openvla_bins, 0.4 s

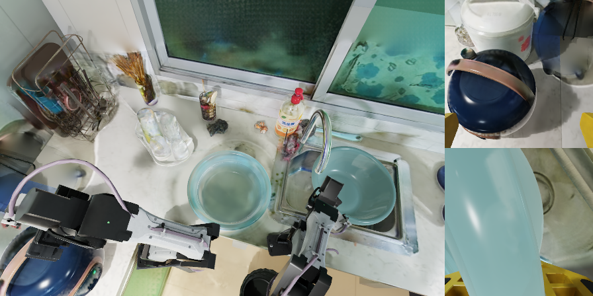R 394 202 953, 47 9 88, -70 64 31, 23. L -394 169 572, -79 20 58, 13 -87 48, 94. Camera 972, -1 -49 -87

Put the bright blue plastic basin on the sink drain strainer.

128 132 137 128 129 128 0 128 128 128 128 128 128 255
